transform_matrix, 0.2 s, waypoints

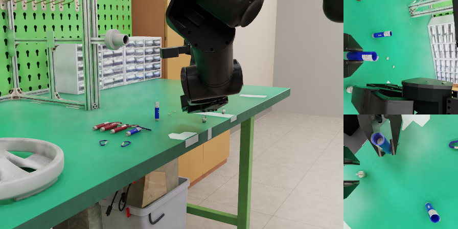R 389 -3 59, 0 0 -100, 70 -71 0, 25. L 407 70 63, 72 -59 -37, -63 -77 0, 13. Camera -173 1087 297, 51 -83 -22, -85 -53 0
right matrix: 0.711 0.704 0.000 0.389 0.704 -0.711 0.000 -0.003 0.000 0.000 -1.000 0.059; gripper: 0.025
left matrix: 0.288 -0.632 0.719 0.407 -0.237 -0.775 -0.586 0.070 0.928 -0.001 -0.373 0.063; gripper: 0.013

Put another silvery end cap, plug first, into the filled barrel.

right matrix: 0.701 0.713 0.000 0.388 0.713 -0.701 -0.002 -0.003 -0.001 0.001 -1.000 0.053
left matrix: 0.287 -0.632 0.720 0.407 -0.236 -0.775 -0.586 0.070 0.928 -0.002 -0.372 0.063; gripper: 0.000
